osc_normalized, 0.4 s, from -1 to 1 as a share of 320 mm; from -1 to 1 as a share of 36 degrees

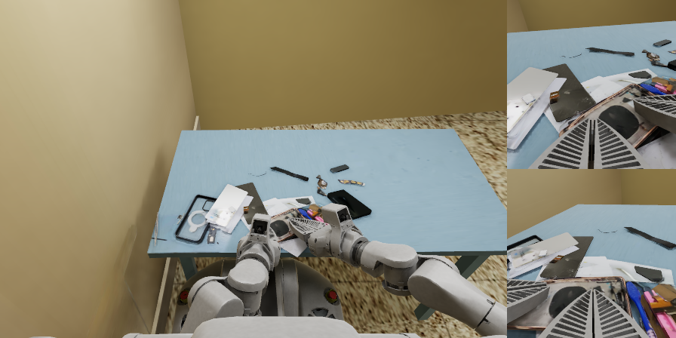R 492 -95 21, 68 54 -49, 54 -83 -15, 0. L 467 -16 22, 80 -14 -58, -19 -98 -2, 3. Camera -58 16 795, 70 0 -71, 0 -100 0

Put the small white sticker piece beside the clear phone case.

[0.000, 0.000, 0.000, 0.000, 0.000, 0.000, 1.00, -0.002, 0.003, 0.114, 0.001, -0.049, -0.055, 1.00]
